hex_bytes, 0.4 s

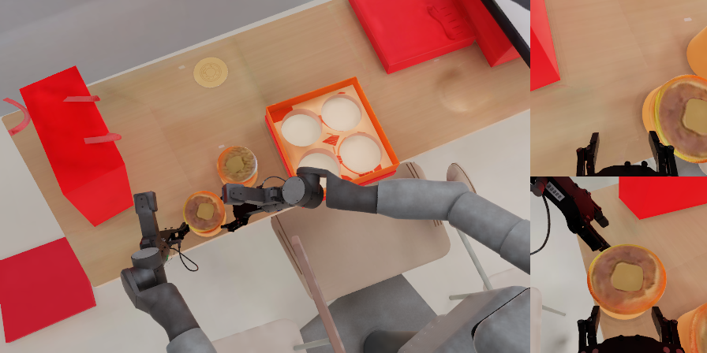R -129 1225 302, -77 63 -4, -4 1 100, 70. L -274 1223 256, -1 85 53, 98 -9 16, 68. Camera 1288, -2 95 31, 100 2 0

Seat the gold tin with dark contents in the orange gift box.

81B7FB7E180080080000081C8057DA8067F97F0000
